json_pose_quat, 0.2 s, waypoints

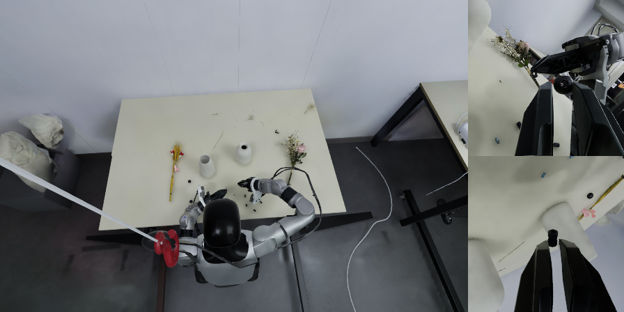R 296 -79 105, 37 67 -65, -44 74 51, 6. L 253 -2 119, 43 -87 22, -74 -21 63, 14. Camera -106 -25 1160, 46 -3 -89, -7 -100 0
{"right": {"position": [0.296, -0.079, 0.105], "rotation": [0.261, -0.153, 0.895, 0.327], "gripper": 0.006}, "left": {"position": [0.253, -0.002, 0.119], "rotation": [0.618, 0.611, -0.125, 0.479], "gripper": 0.014}}

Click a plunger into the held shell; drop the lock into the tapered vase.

{"right": {"position": [0.293, -0.047, 0.139], "rotation": [0.347, -0.143, 0.817, 0.438], "gripper": 0.000}, "left": {"rotation": [0.618, 0.611, -0.125, 0.480], "gripper": 0.000}}
